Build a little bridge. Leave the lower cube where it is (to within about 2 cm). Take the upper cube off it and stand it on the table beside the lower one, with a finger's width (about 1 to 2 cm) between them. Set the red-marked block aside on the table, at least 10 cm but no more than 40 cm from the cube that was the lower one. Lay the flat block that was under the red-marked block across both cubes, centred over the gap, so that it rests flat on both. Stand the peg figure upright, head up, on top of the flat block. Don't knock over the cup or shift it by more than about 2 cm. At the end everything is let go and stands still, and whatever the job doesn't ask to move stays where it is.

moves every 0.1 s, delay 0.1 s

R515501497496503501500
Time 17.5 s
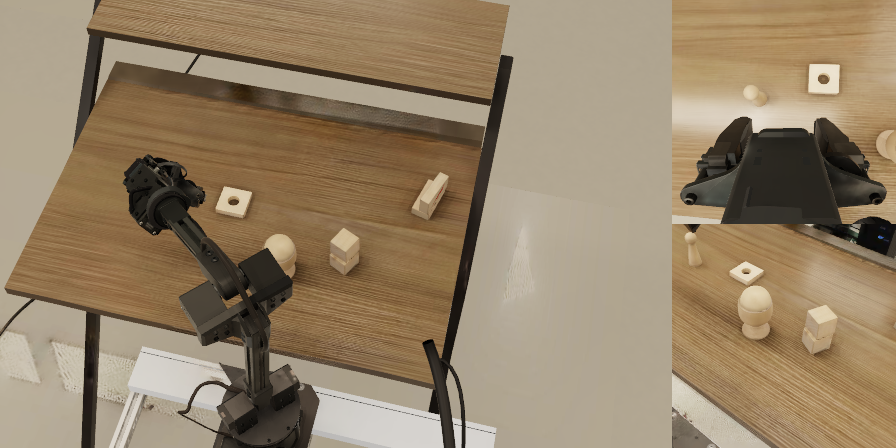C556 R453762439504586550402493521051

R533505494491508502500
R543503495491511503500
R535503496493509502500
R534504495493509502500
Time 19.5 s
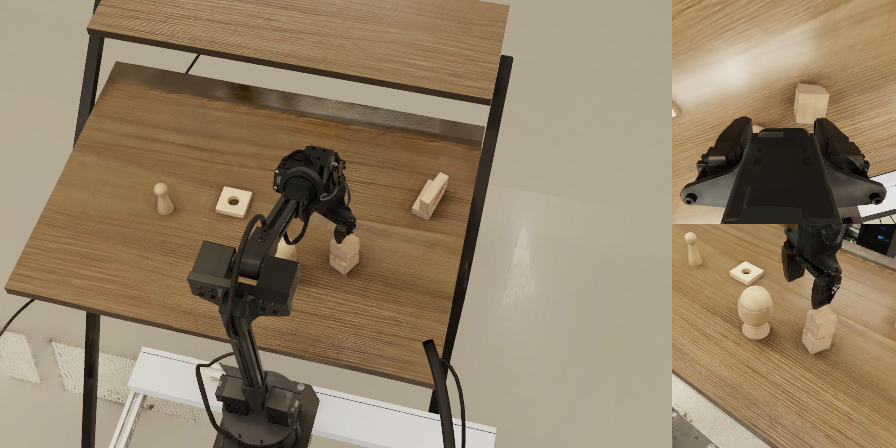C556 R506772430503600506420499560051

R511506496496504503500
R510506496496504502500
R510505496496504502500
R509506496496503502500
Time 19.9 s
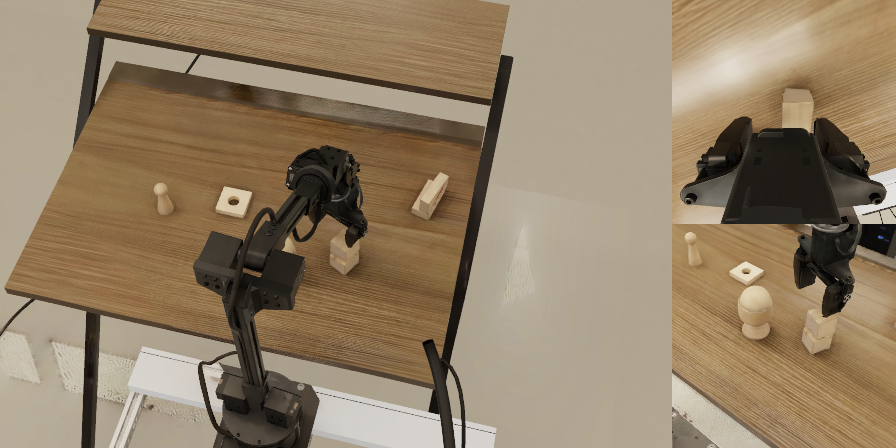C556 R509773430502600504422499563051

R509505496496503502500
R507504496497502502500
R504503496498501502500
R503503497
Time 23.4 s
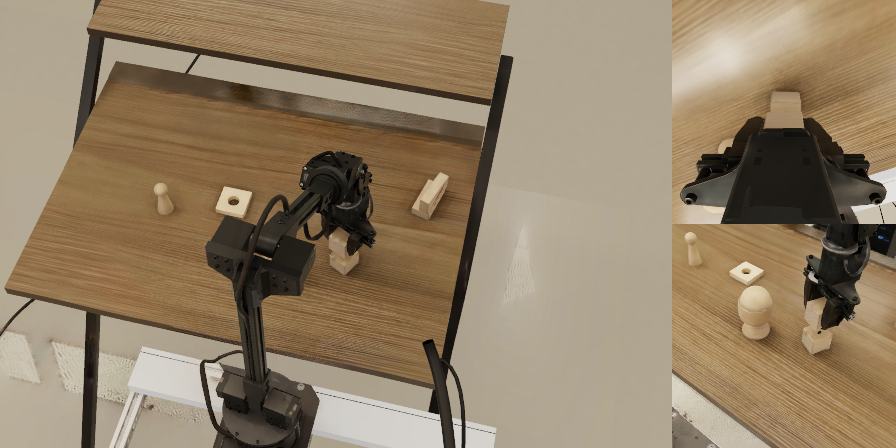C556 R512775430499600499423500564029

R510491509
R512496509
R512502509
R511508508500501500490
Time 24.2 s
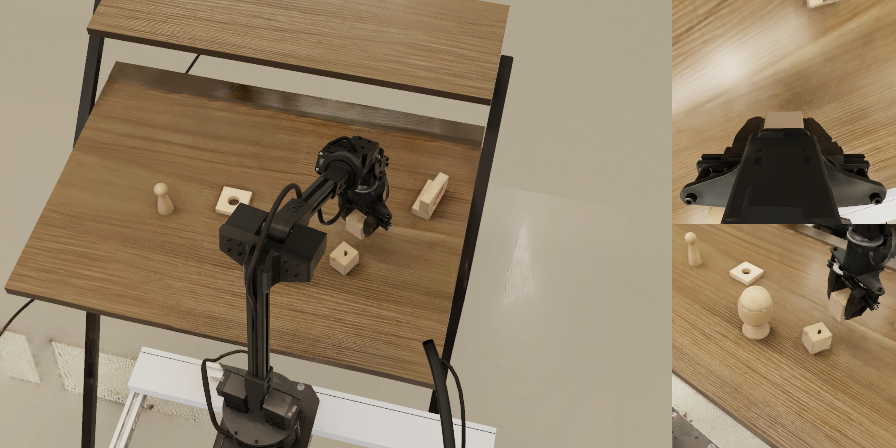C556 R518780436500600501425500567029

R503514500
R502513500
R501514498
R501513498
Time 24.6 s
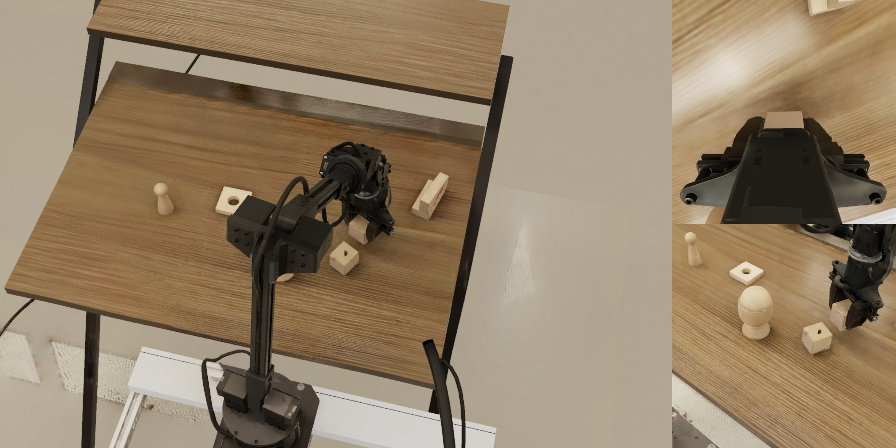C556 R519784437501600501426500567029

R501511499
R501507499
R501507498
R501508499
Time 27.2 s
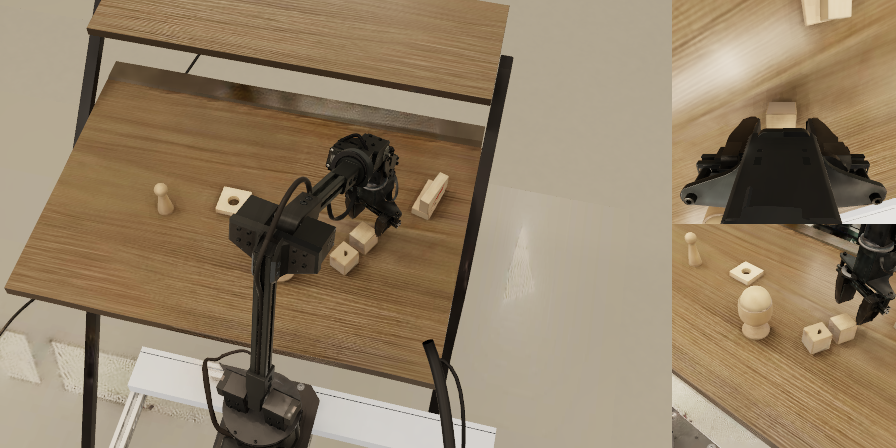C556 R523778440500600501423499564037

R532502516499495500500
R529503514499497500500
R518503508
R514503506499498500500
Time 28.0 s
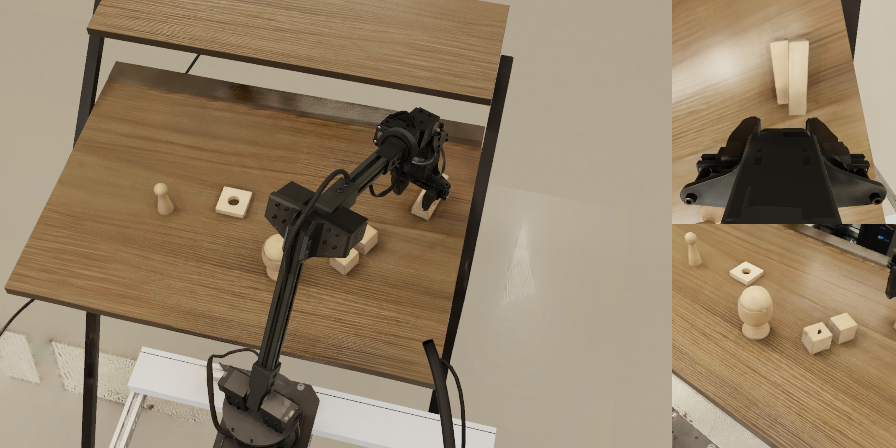C556 R538778448500600500418500557037

R508501504499499500500
R508501503
R507502504499498500500
R508501504
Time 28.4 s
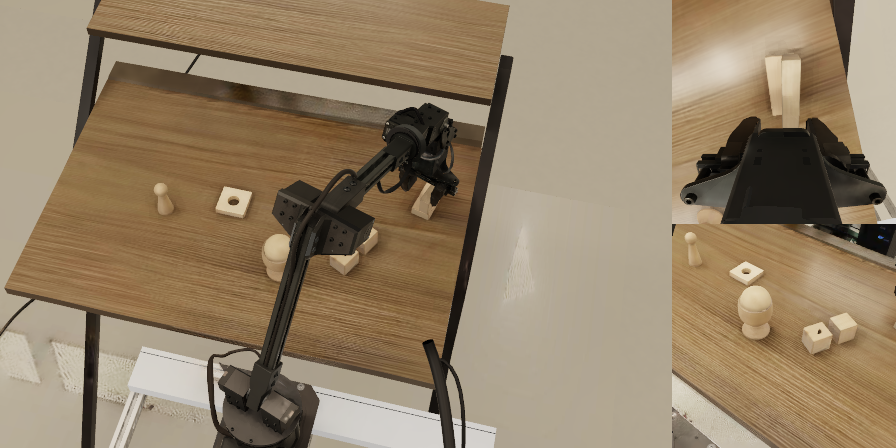C556 R541778450500600500417500556037

R506501503
R504501501
hold
hold
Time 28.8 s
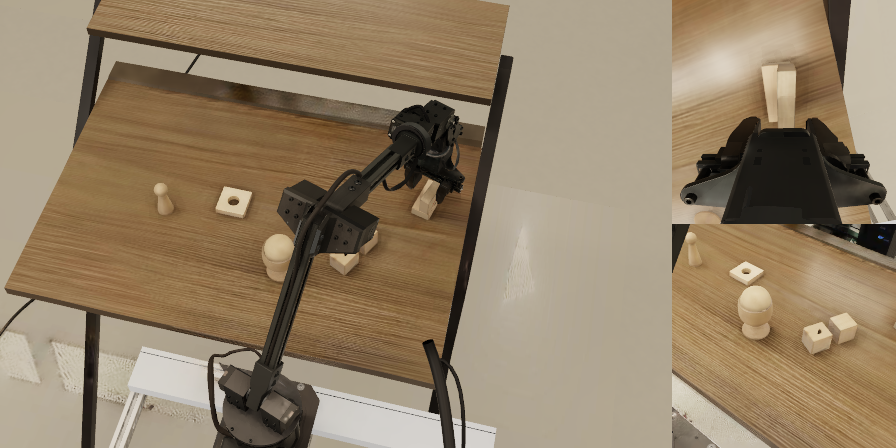C556 R542778451500600500417500555037

hold
R499510500
R498517500500499499500
R497519500
R497516499
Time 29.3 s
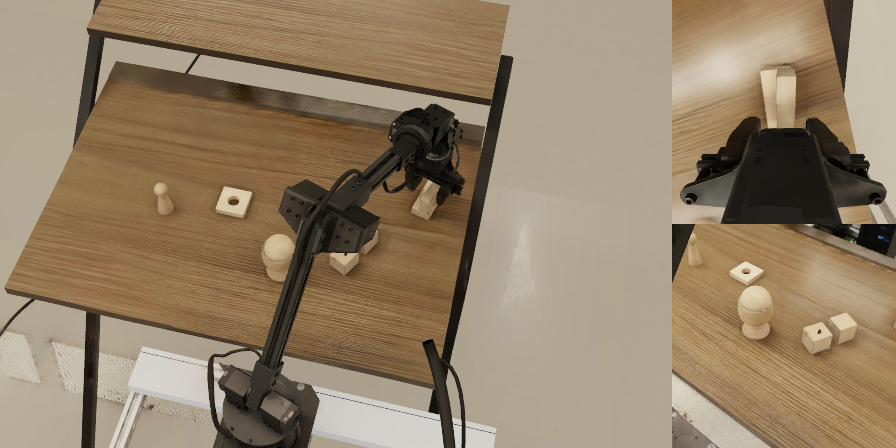C556 R543782451500600501417500555037

R498513499
R499511499
R498510499
R498507500
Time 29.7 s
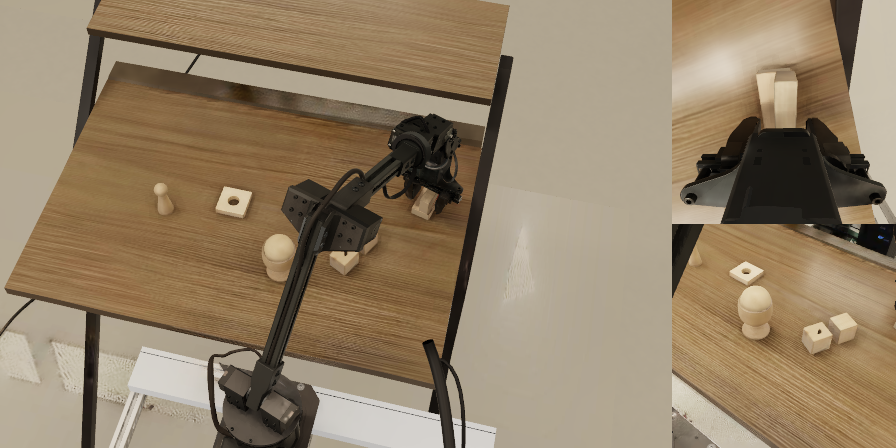C556 R543786451500600500417500555037

R499505500500499500463
R498505500500499500463
R499500501500499500477
R499496502500499499485
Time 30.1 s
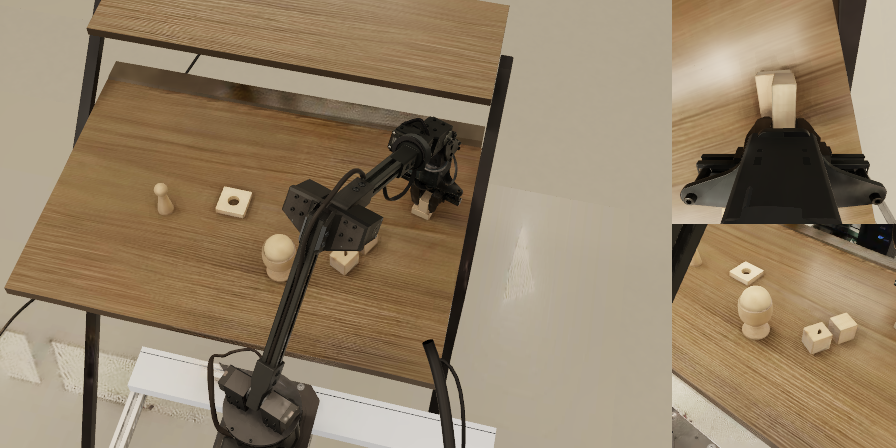C556 R543787451500600501416500555015

R499497502500499499485
R499499501500500500485
R499498501
R499499501
R498499501
R499499501
R498488501
R497477501
R493480505
R488485510
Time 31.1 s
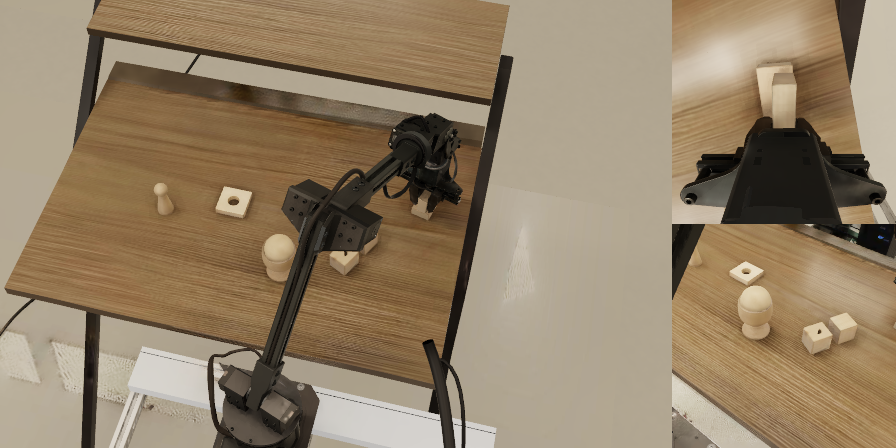C556 R542783450499600499416500555015

R476495514
R468501518
R466503519
R479501512
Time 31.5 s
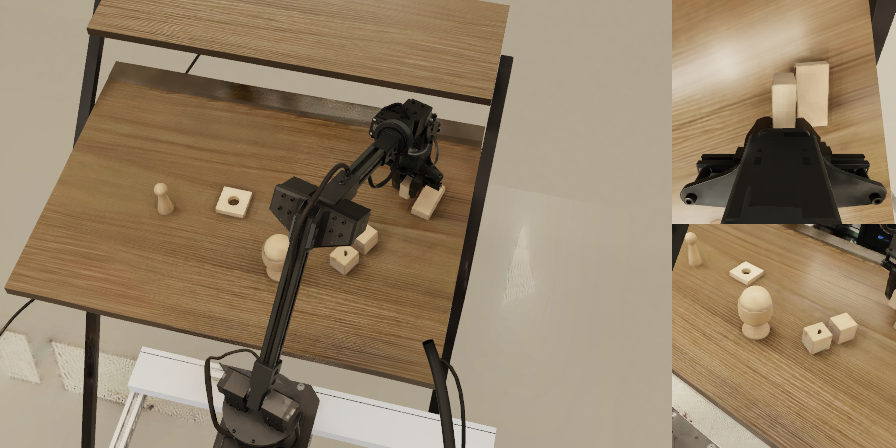C556 R532783456499600499416500555015

R484504509
R485509508500501500490
R485510507
R485510506
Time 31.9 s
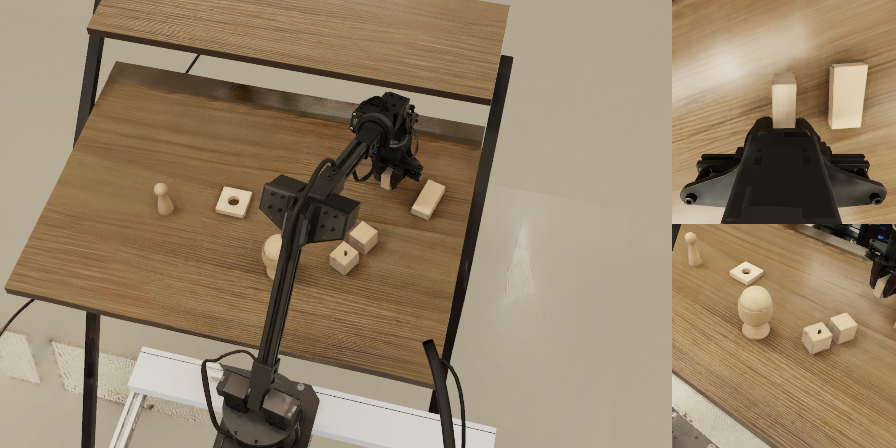C556 R527784460500600501416500555015

R489508504
R494508502
R497509501
R497510501
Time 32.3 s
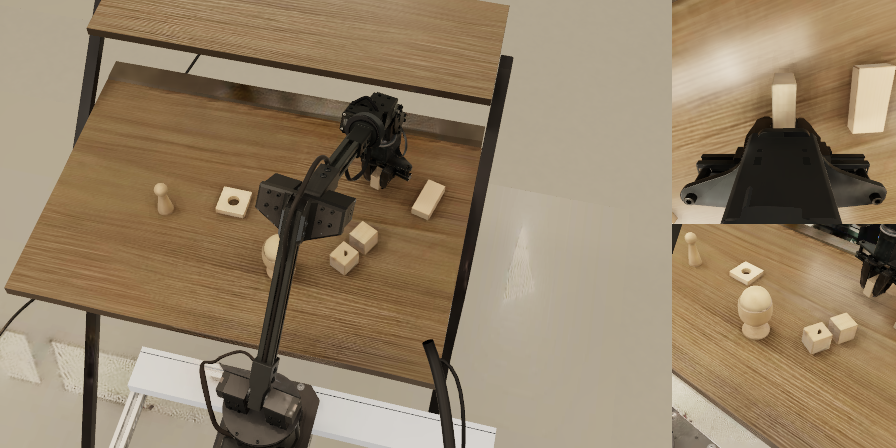C556 R525786461500600501416500554015

R496508500
R497507500
R497508500
R497510500
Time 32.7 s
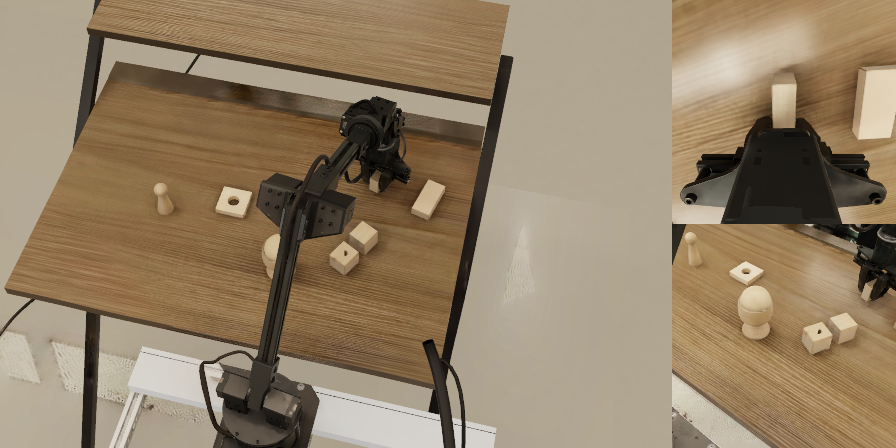C556 R525788461500600501416500554015

R497508500
R498504500
R498502500
R498502500
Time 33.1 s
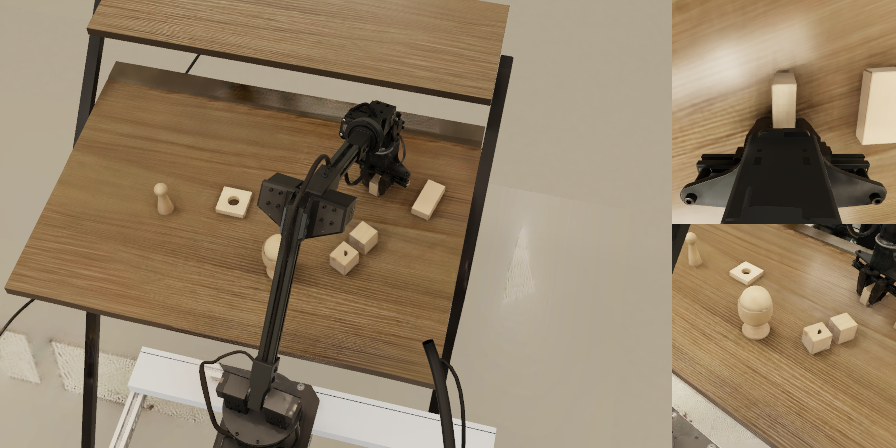C556 R525790461500600500416500554015

R498502500
R498502500
R498501500
hold
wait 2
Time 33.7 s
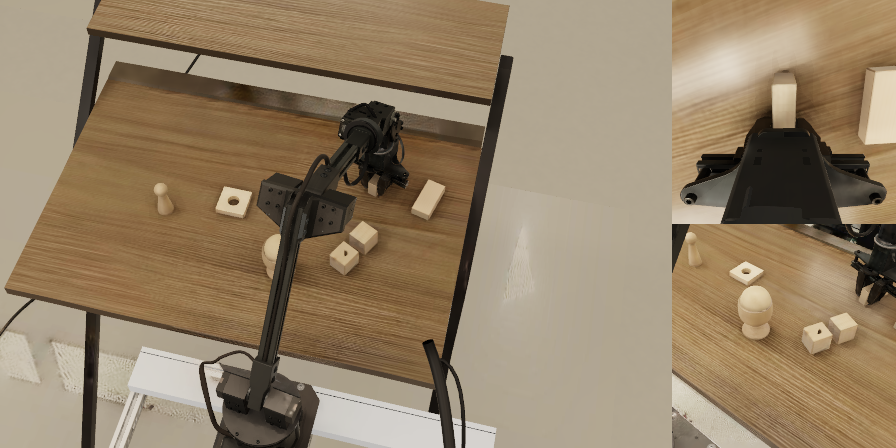C556 R524790461500600500416500555015

hold
R500500500500501500516
R500501500499500500516
R500501500499500500514
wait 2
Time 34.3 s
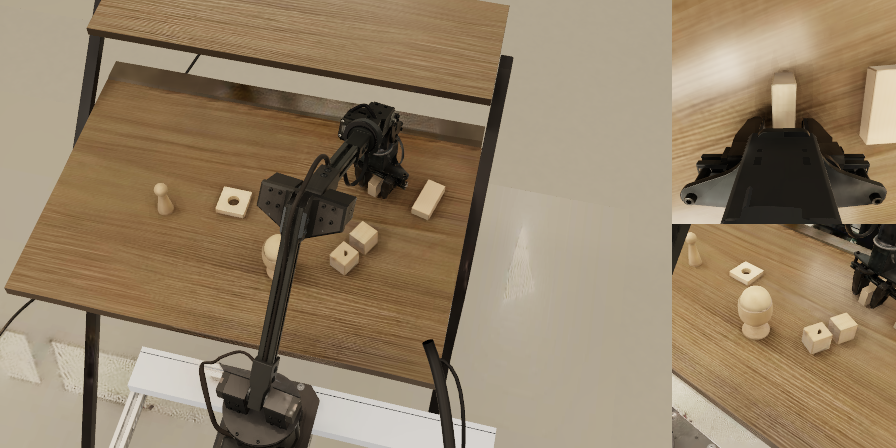C556 R524791461500600500417500555030

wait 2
R500480501
R501461500
R503463501502499499520
R507470502504498498520
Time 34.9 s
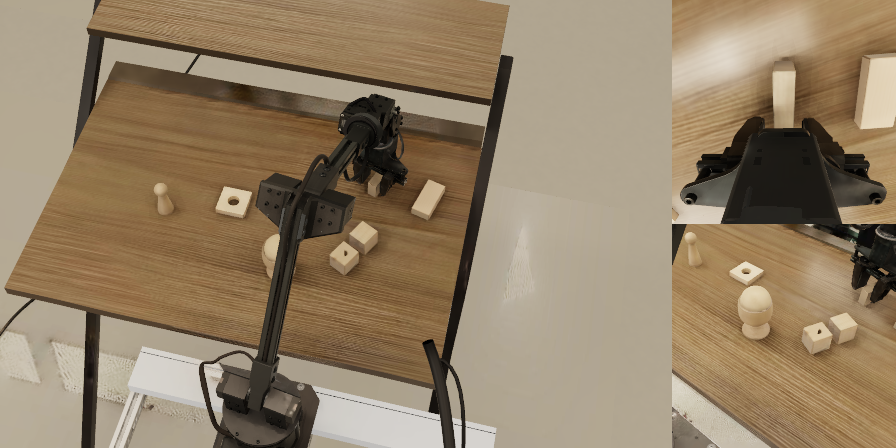C556 R524783460499600498416500555038

R510482499502498499511
R512488498
R522494496501498499500
R530500493501497499500
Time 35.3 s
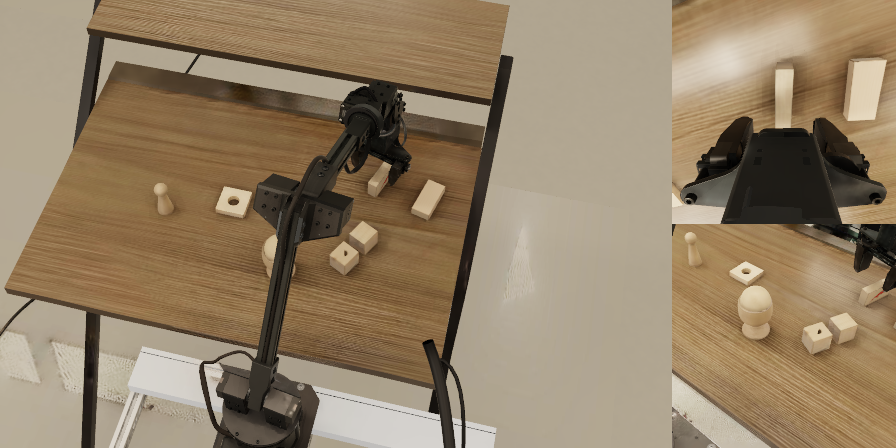C556 R525780461499600499415500552049

R526502493
R521507493500500499500
R518509495
R516508496500498499500
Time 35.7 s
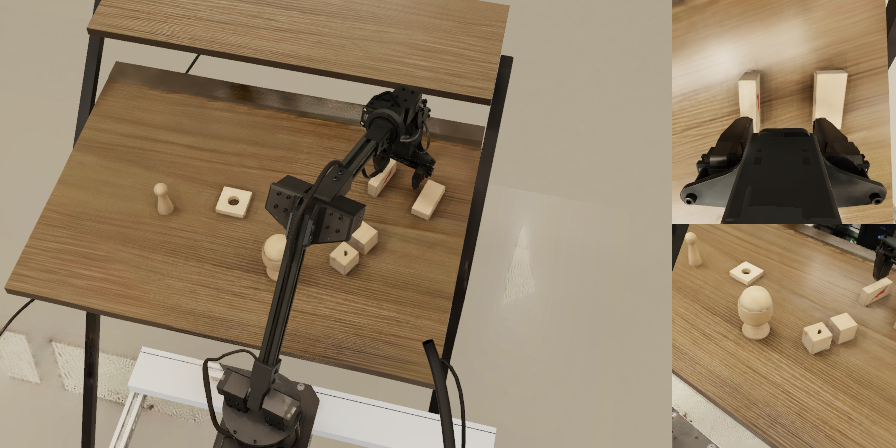C556 R533781458500600500414500550049

R515507496
R513505497
R511504498
R511503498501499499500
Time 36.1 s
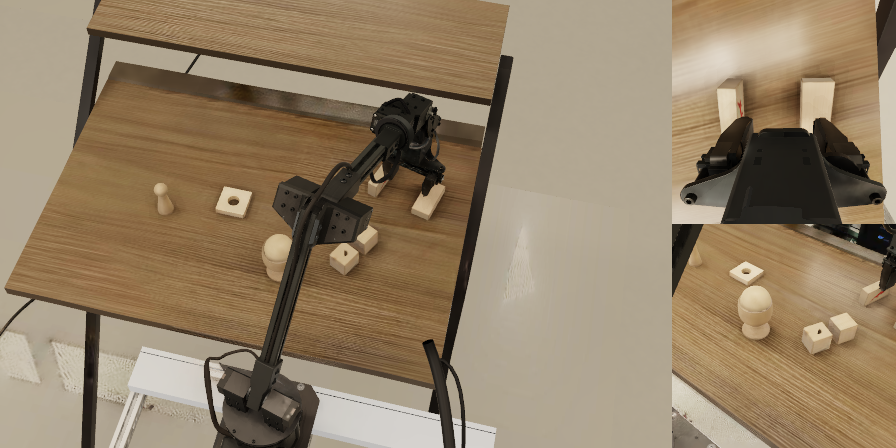C556 R537783457500600499413500549049

R511504497
R511503497
R509503498500499499500
R507501499
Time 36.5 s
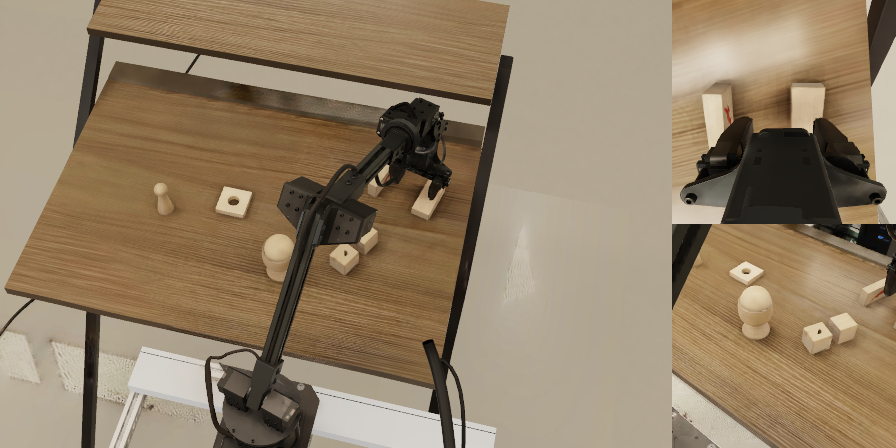C556 R539785457500600499413501549049

R505500499
R504499499
R504499500
R504499499
R503498499
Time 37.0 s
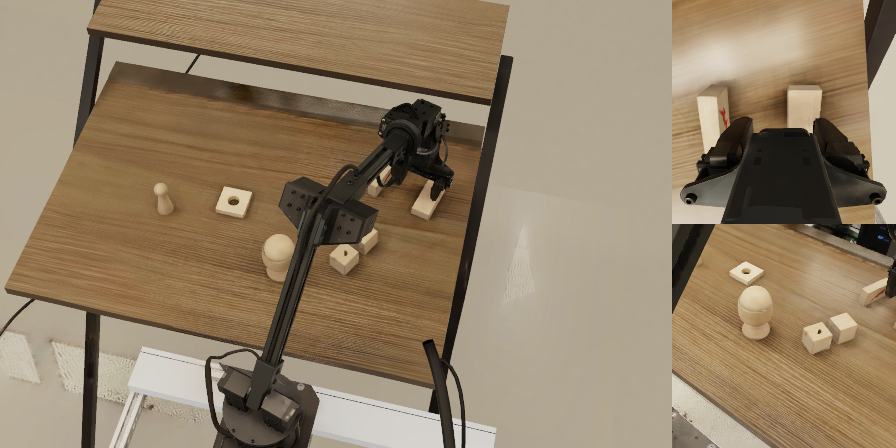C556 R540785457501600500412501548049

hold
hold
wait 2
R505505496500500501500
R510509492500500502500
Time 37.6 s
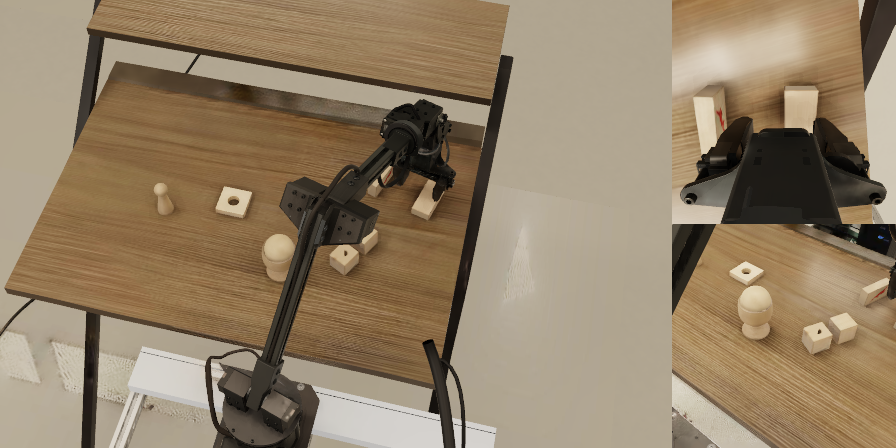C556 R541785457501600500412501547049

R508507493
R503511496
R499514499
R497513499
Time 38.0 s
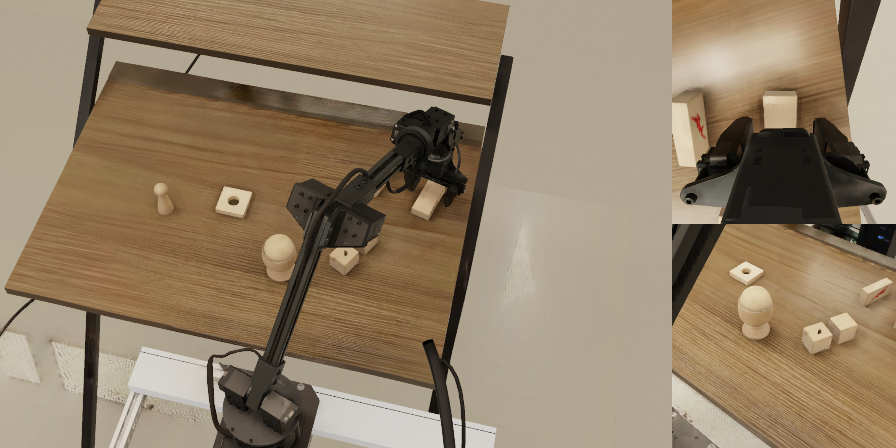C556 R545788455502600501412501548049

R496512499
R496510500
R496508499
R496506499499501502460
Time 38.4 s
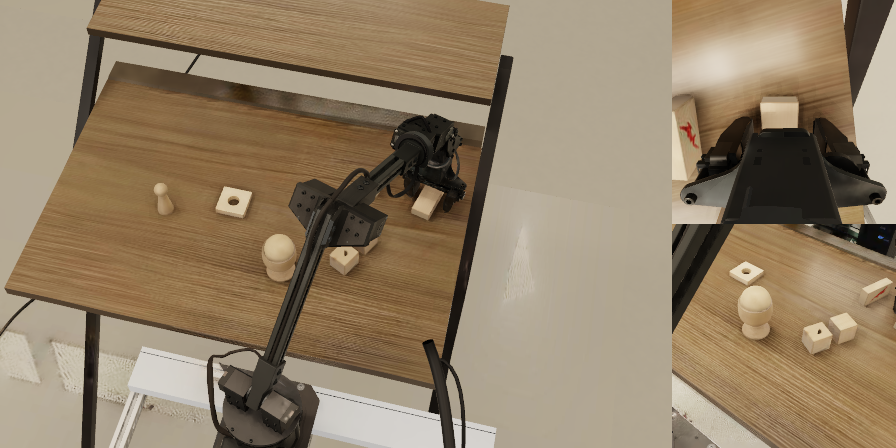C556 R545791455502600501412501548049

R497505499499500502460
R496501502500500502463
R494497504500499501472
R494498504500499501472
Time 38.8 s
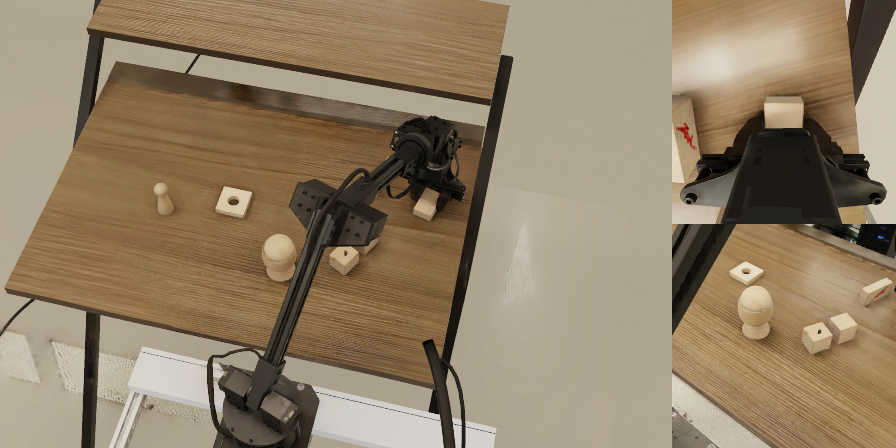C556 R544791455502600500412501548029

R496499502500500501472
R496500502
R497500502
R497499501
R496500501
R497500501
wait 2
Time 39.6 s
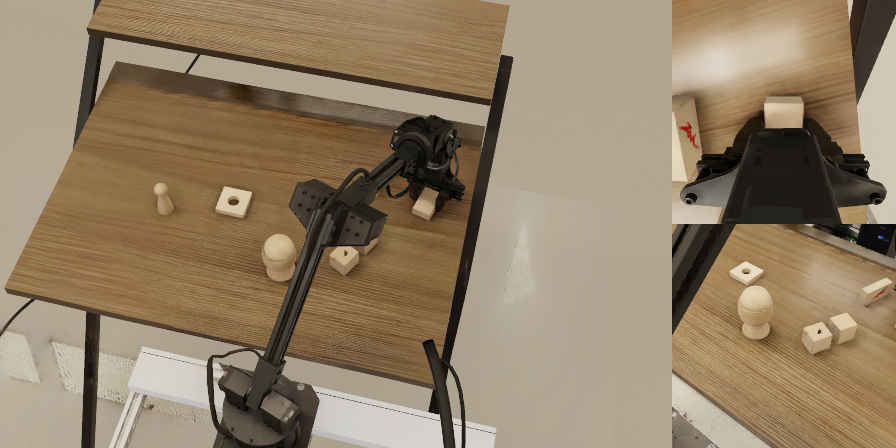C556 R544791455501600500412501548029

hold
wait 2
R499489499
R498478498500501500490
R491476493501503500490
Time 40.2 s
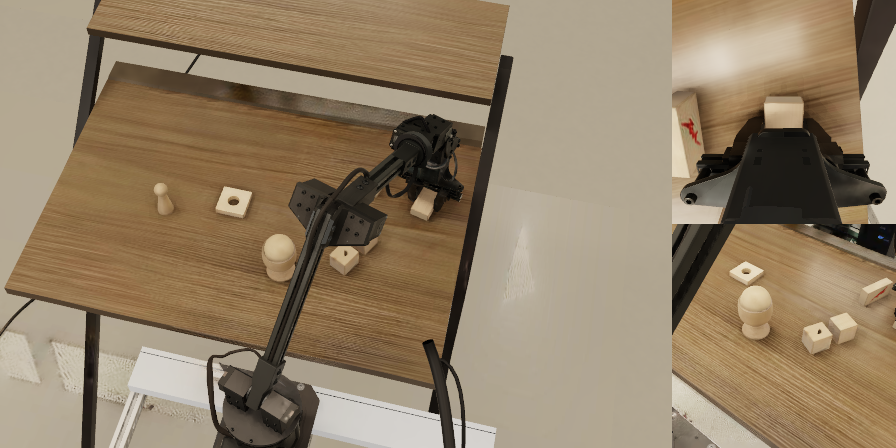C556 R543790454499600497412500548029

R484475489502505499490
R476481482501506499490
R471486478501505499490
R470487478501505499490
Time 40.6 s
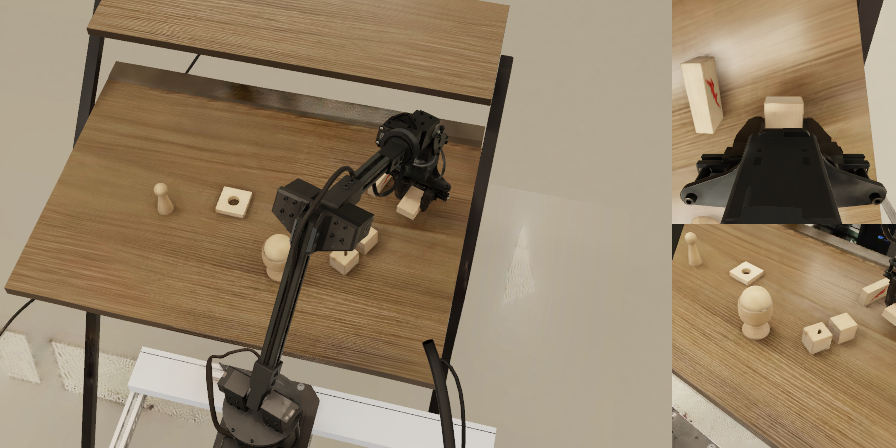C556 R535783448499600498416500554029

R471487478501505499490
R471489477501506499490
R472490478501505499490
R482492487502503499490
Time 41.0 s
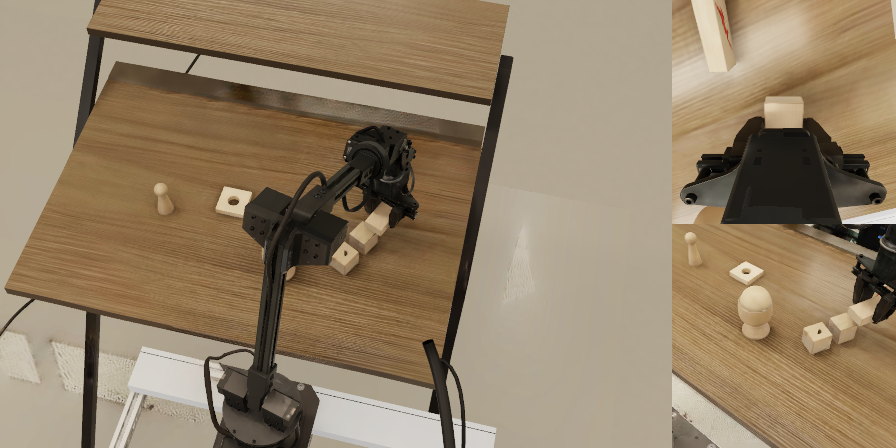C556 R525780440499600498420500560029

R485496489502502499490
R485499488501503499490
R484499487500503499490
R487498490501503499490
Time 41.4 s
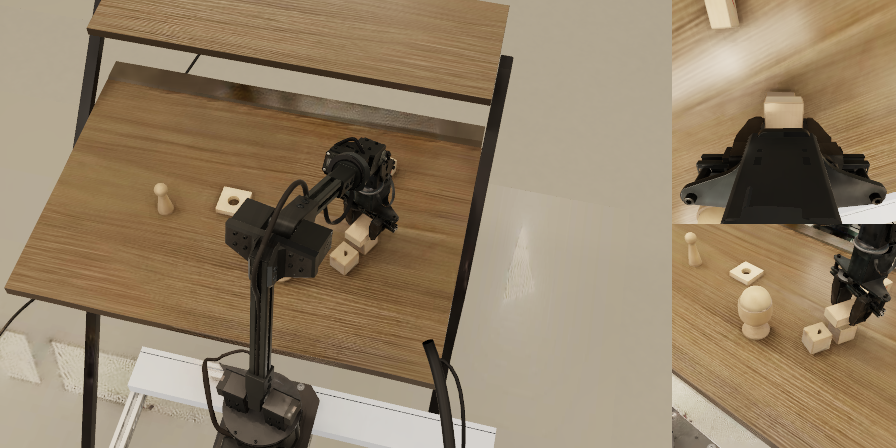C556 R518780435499600498423500564029

R493498494
R496502496
R498504497
R497506496501502499490
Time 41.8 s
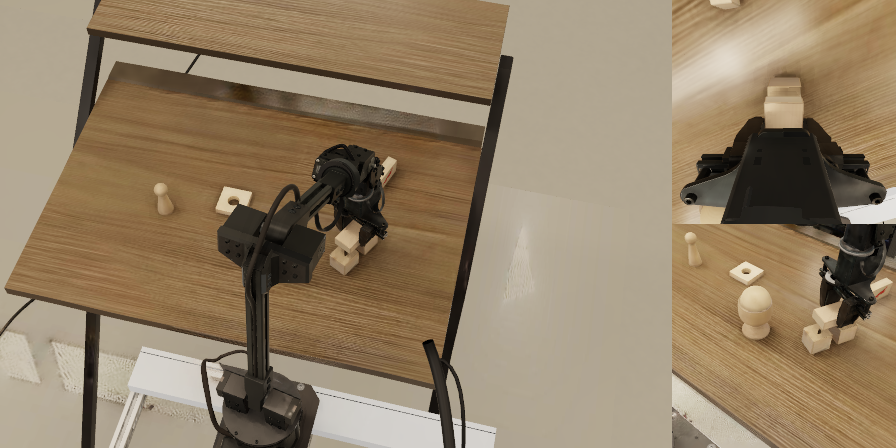C556 R515781433499600499424500565029

R498503498
R499504498
R500505499
R500507499
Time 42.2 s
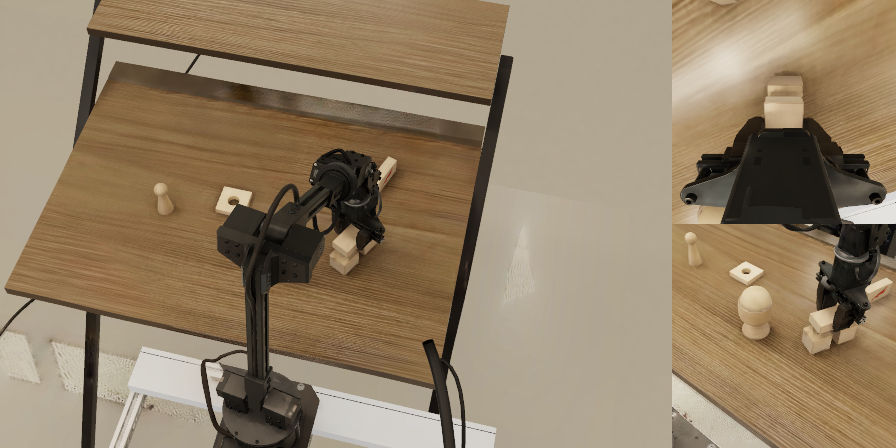C556 R515782433500600500425500566029

R500505499
R500503498
R499503498
R499503498
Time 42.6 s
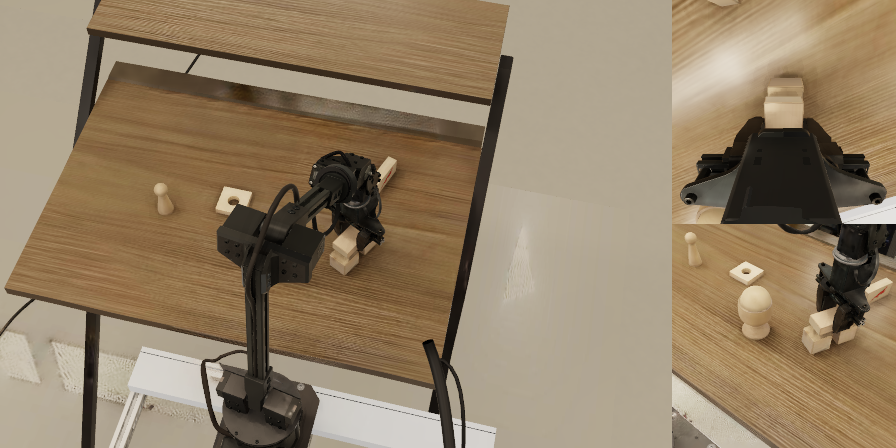C556 R515783433500600501425500566029

R500502499
hold
R500502499
hold
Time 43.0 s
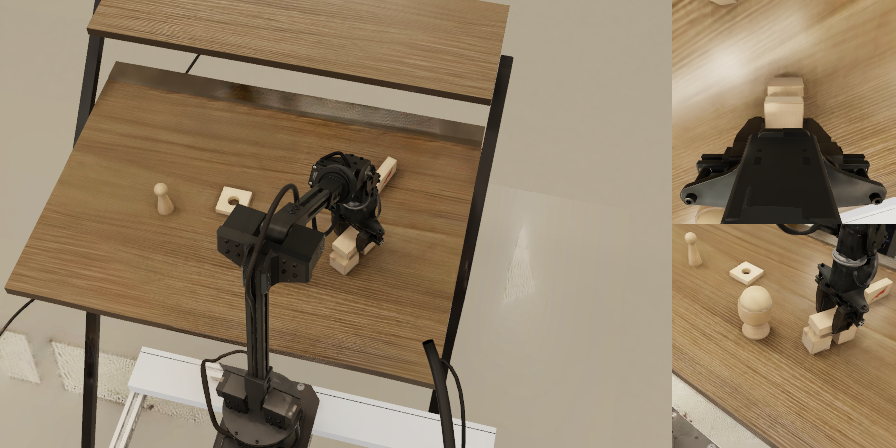C556 R515783433500600501425500566029

hold
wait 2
R500500500499500500516
R500500500500500500516
R500500500500500500514
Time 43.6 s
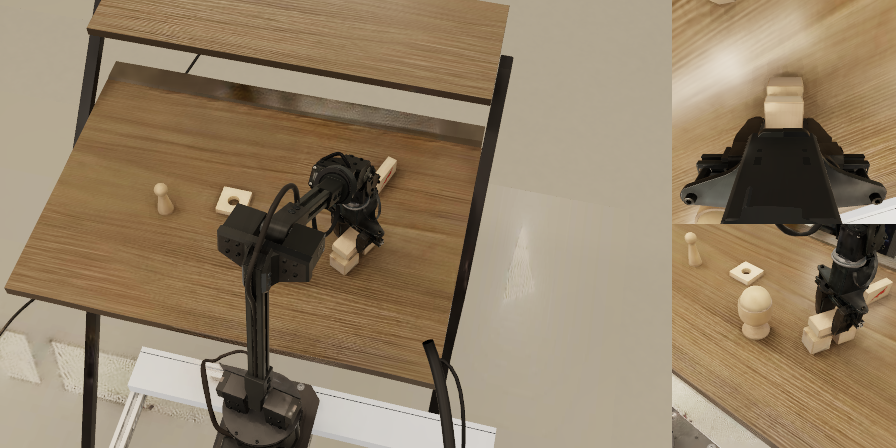C556 R515783433500600500425500566042

hold
hold
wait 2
R499484500
R497468500
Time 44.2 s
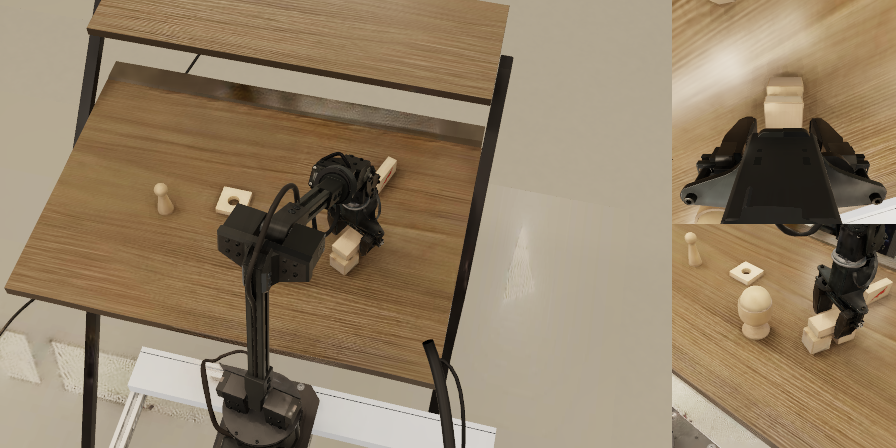C556 R514783432499600498425501567043

R492468504
R489472509504499499500
R477483509
R468487511
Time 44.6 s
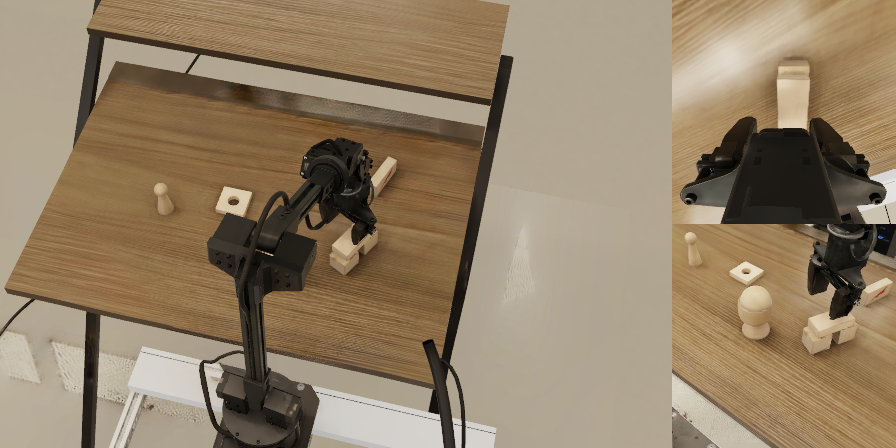C556 R510774433499600498426501567043

R467489511
R466491512501498499500
R465494512
R462496512
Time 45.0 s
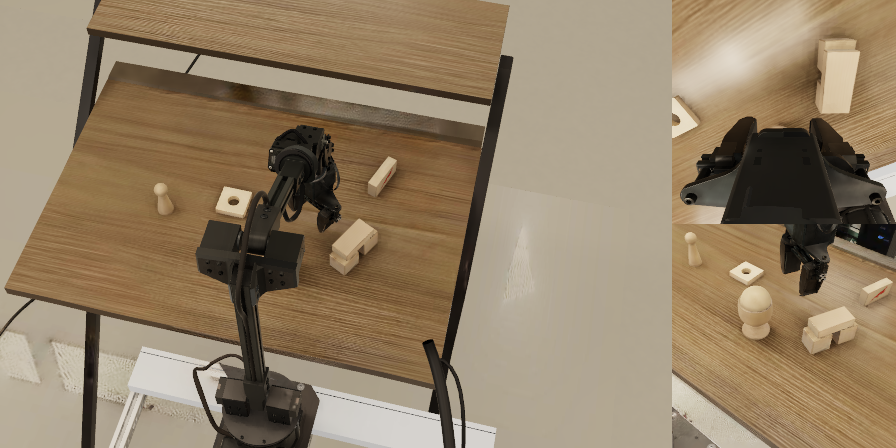C556 R496772437499600499426500568043

R476497508
R476497507
R470498509
R463499511
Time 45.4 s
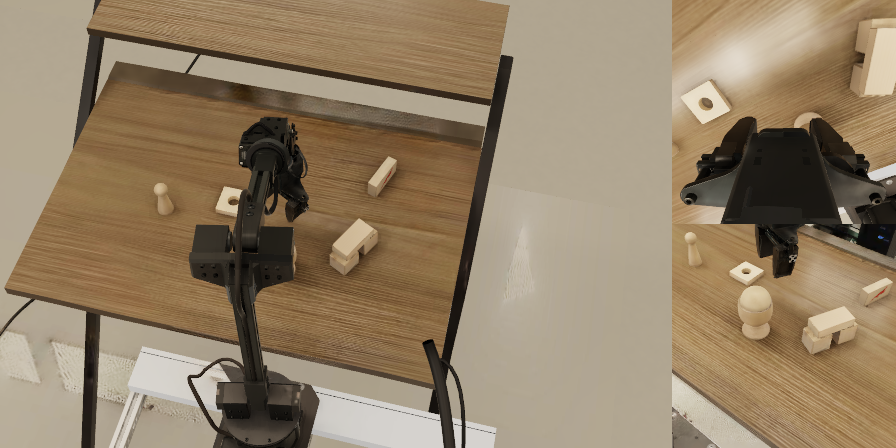C556 R486771440500600500426500568043

R475499507
R476500507
R469500509
R463500511500499499500
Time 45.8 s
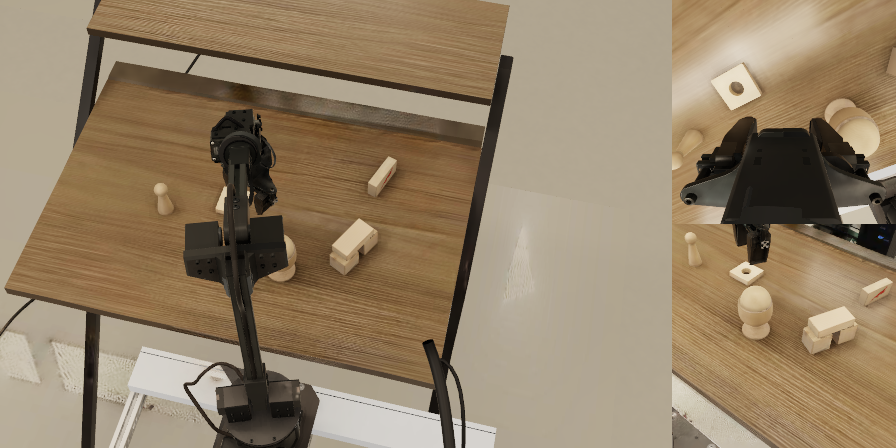C556 R475771443500600500426500568043

R475499507
R475501507
R470501509
R467502510
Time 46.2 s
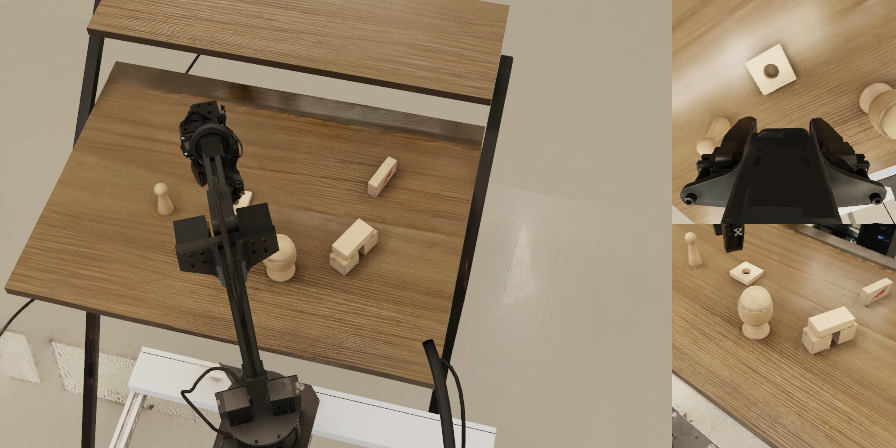C556 R464771447500600500426500568043

R475501506
R481503505
R482503506
R483504505
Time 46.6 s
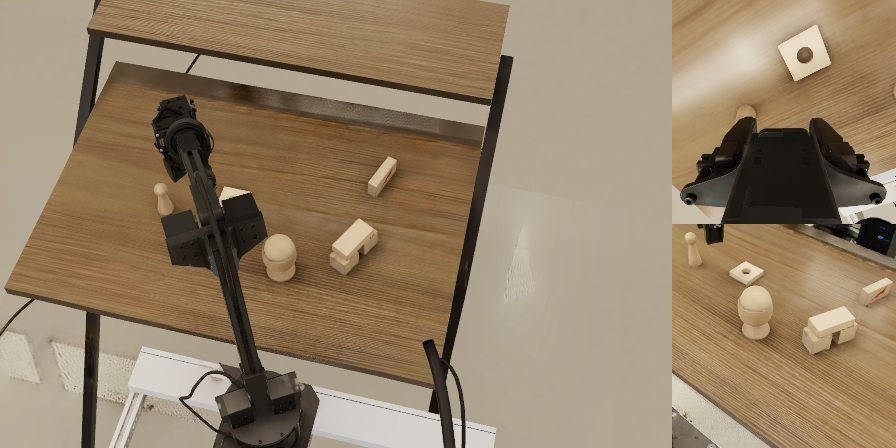C556 R455773449500600500426500567043

R485504503
R489502503
R491501503
R492501503
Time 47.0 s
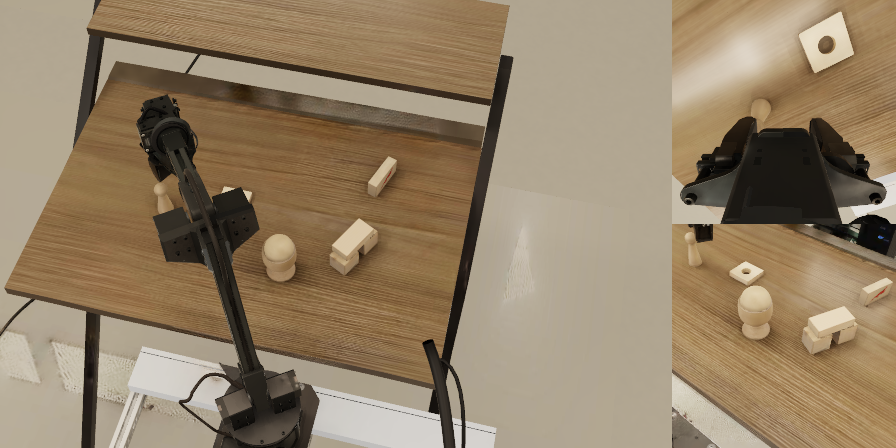C556 R450774450500600500425500566043

R492501503
R492501503
R492501502
R495500502
